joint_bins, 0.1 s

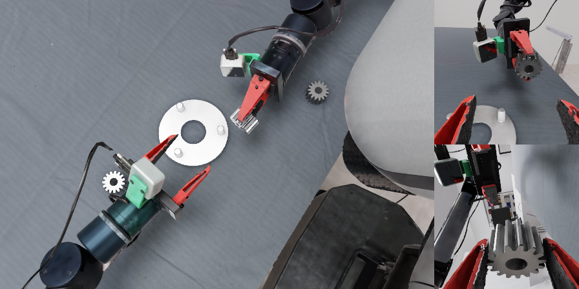R joints -2 128 -59 71 -18 -18, 266 -48 128, -3 99 -11, -13 -11 -99, 42. L joints -6 132 -71 -71 35 108, 312 62 139, -18 -98 -11, -98 18 4, 68. Camera 200 150 708, 14 -22 -96, -84 -54 0

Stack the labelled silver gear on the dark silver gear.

131 124 133 95 128 165 0 125 126 129 139 128 115 177
